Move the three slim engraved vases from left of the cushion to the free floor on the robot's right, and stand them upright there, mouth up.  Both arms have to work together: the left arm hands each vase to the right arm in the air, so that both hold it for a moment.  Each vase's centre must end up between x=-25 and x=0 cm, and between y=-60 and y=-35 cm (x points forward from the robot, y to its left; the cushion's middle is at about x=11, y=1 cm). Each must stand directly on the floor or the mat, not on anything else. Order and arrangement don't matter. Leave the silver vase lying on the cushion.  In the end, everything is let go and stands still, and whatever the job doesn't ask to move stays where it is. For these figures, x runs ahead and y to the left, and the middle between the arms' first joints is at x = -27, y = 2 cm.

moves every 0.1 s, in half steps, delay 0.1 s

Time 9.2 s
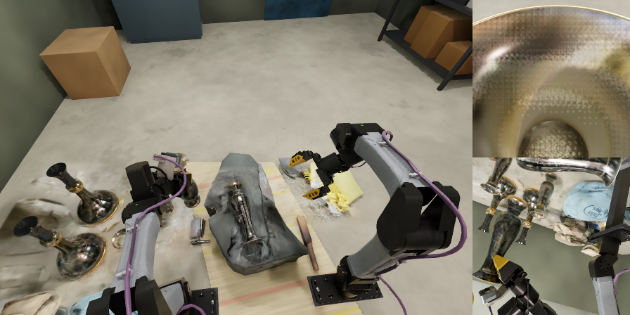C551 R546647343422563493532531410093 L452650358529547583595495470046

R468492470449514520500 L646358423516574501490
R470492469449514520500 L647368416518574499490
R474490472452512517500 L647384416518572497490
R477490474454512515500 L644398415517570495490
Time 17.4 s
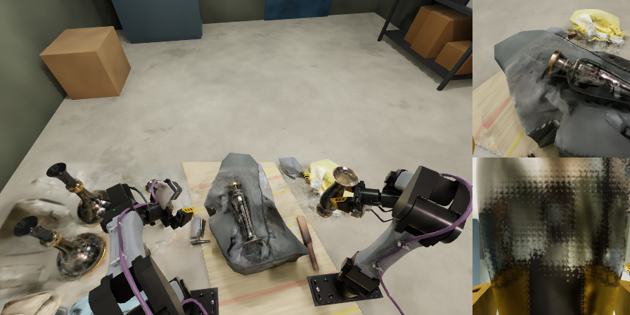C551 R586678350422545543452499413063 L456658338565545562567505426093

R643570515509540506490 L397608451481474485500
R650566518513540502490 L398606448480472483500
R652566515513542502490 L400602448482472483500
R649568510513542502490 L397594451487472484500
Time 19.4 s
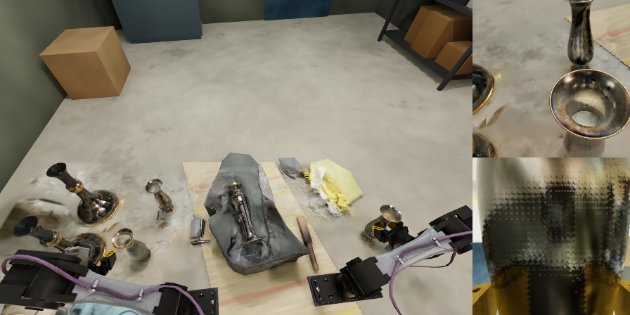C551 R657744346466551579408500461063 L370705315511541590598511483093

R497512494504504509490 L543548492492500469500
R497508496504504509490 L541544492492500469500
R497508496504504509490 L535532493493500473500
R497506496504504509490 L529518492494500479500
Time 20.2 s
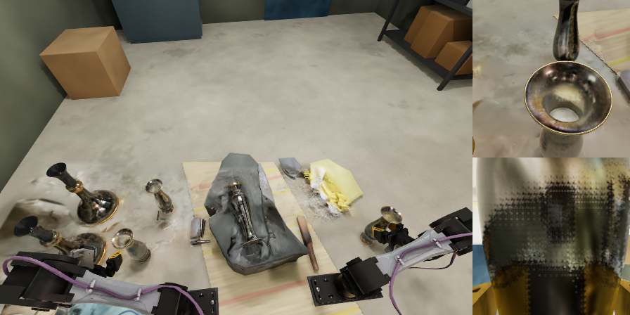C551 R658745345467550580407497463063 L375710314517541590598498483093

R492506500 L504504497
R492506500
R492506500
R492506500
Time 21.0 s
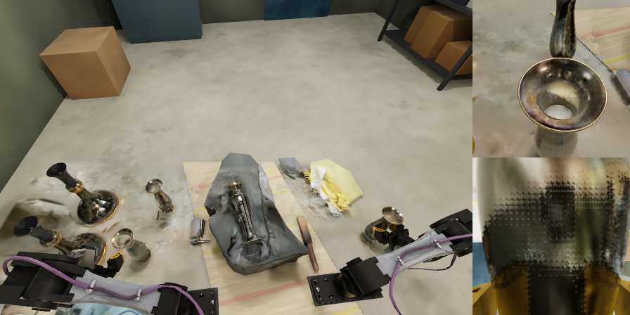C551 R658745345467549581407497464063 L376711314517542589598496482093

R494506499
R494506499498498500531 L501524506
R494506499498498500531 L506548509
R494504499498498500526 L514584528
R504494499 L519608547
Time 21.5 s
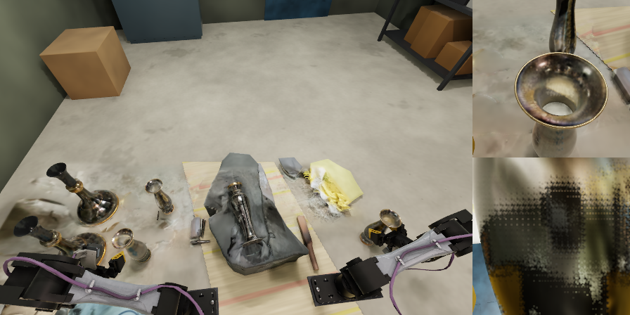C551 R657747345466549580407495464091 L377715314517543589599495484093

R516478487505500493500 L515598564502502508500
R519470474509500492500 L505576577502502512500
R521456449507504493500 L489544569505500515500
R525442428507510495500 L478526557505498515500
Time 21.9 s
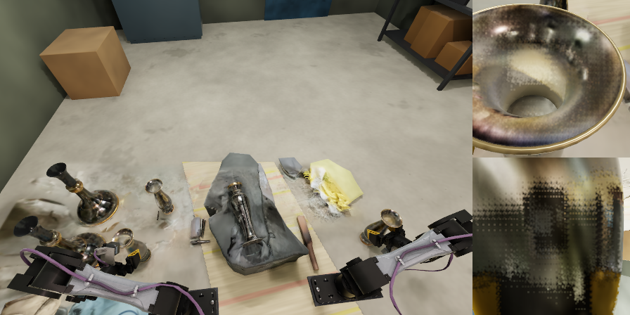C551 R655747343465548580408496462091 L384730321520543588598490482093

R515430409505512495500 L476512535505496513500
R505418401505512495500 L480504522504498511500
R490414404505508493500 L487502515504500509494
R476418407502506491500 L490502512503502507494
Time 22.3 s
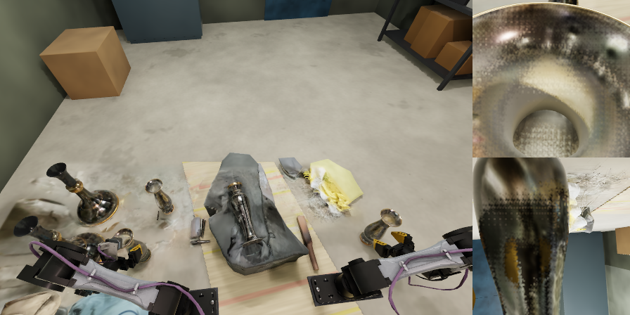C551 R656743331469547583406495468091 L382732326517543589598493484093

R455420417501500494500 L494502511502502508488
R445418425499494494500 L496502511502502508491
R435410447499486494500 L496502509501502506486
R426402467499478494500 L497502507501502504490
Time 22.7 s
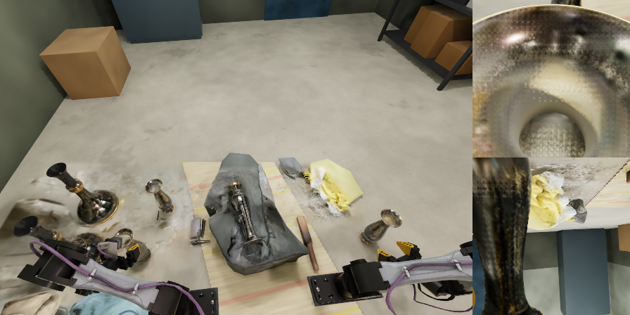C551 R650733318473546585404497471091 L381732326516543589599495484079

R419398491499472496500 L498502502500500502460
R415400504499470496500 L498500500500500502460
R408406518500468498500 L496498501500500502460
R403412527498466500500 L498498500500500502460
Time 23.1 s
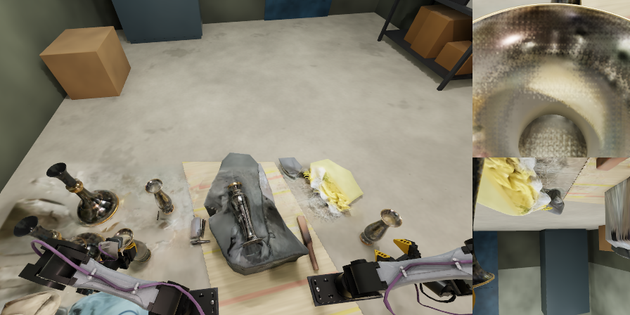C551 R638719316464546581409500459091 L381733327516543589599496484046

R404418529498466500500 L498498500500500500460
R404422529498468500500 L500498500500500500460
R401426527498470502500 L497486505506502501490
R397430526498472502500 L494472509513502504490
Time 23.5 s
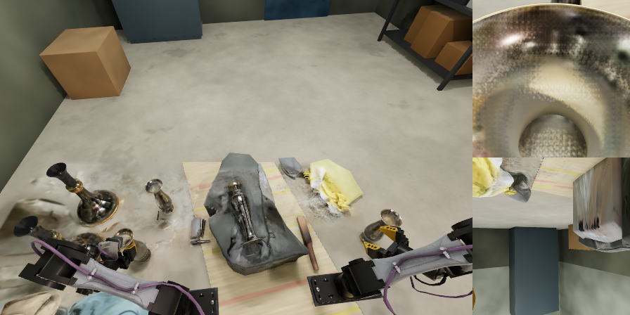C551 R623709322450546573418501443091 L381733327516543589599496484046

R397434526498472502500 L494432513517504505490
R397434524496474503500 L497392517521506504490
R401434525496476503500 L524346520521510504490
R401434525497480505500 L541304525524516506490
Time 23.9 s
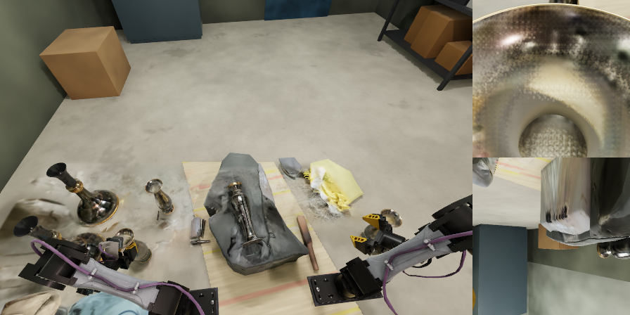C551 R607701327438547562430503428091 L383731327517543589599495484046

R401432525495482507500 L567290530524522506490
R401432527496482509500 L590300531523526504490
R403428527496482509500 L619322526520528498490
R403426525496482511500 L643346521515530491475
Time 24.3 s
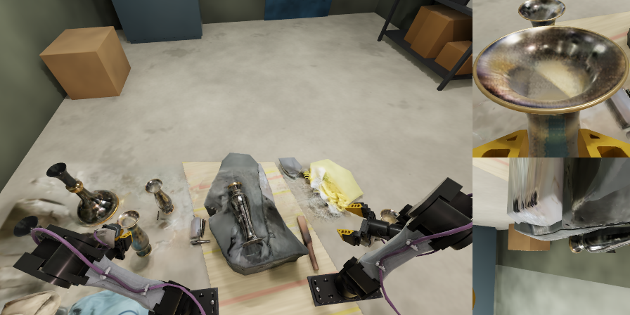C551 R594694331430549551443504418091 L388708330521542589597501477026

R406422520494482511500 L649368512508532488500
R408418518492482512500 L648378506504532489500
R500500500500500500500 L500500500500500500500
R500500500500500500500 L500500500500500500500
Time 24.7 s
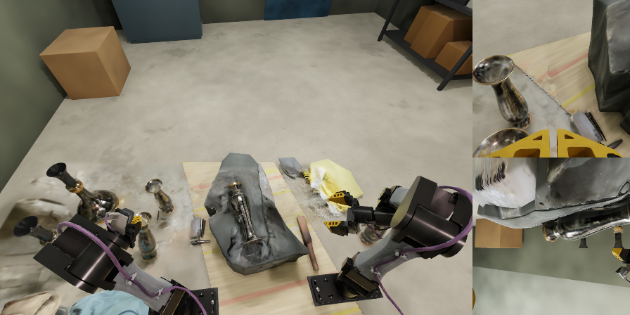C551 R577684335421550537460504408091 L410686335536539585591504459000

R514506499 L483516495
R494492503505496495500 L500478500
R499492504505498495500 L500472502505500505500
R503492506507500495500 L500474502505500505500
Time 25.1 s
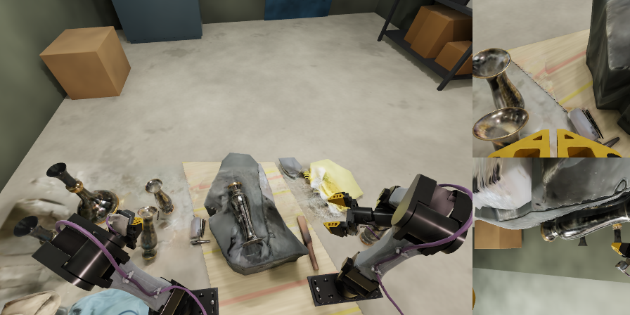C551 R578686335421549536459501409091 L409690334536540585592500461000

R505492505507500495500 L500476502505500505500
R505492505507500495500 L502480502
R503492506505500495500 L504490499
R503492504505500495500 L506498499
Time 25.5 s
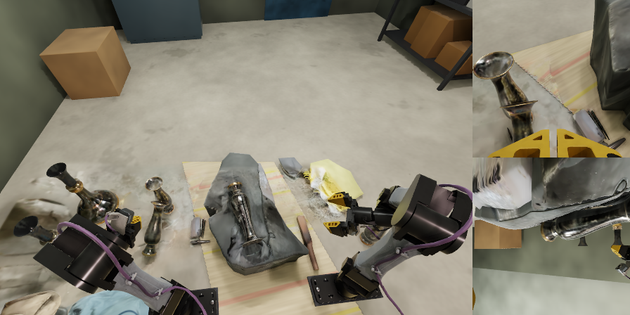C551 R578686335421549537459501409091 L408687334534539585592505461000

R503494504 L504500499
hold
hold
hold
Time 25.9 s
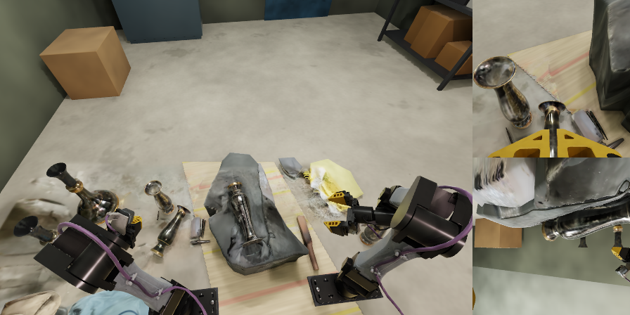C551 R578684335422549538459504409091 L408687334534539585592504461000

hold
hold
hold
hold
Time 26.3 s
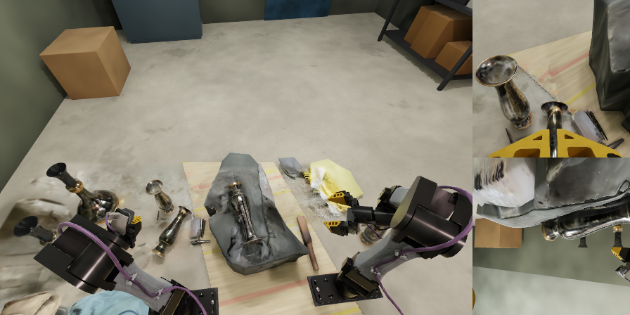C551 R578684335422549538459504409091 L408687334535539585592504461000

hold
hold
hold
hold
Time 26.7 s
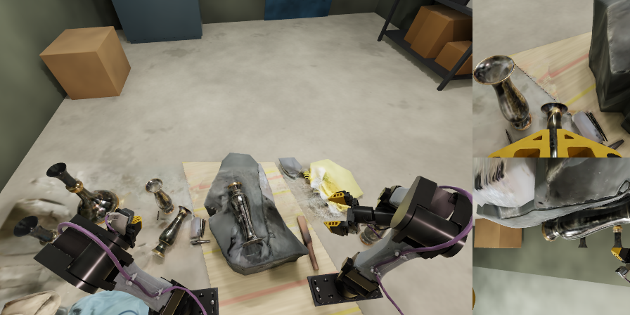C551 R578685335422550538459504409091 L409687334535539585592504461000

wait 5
L499514506490502502540
L498528513481502506540
L494552522465504511540
L485572527450502516540
L477590531441500522540
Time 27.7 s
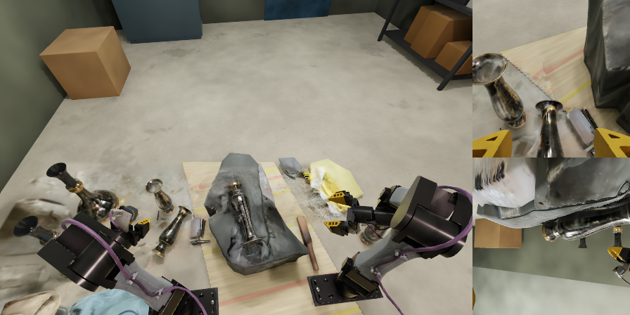C551 R578685335422550538459504409091 L411689337537544582590502457056

L479602527436496525528
L480610522434494527511
L480610522435494531500
L480610522435494533500
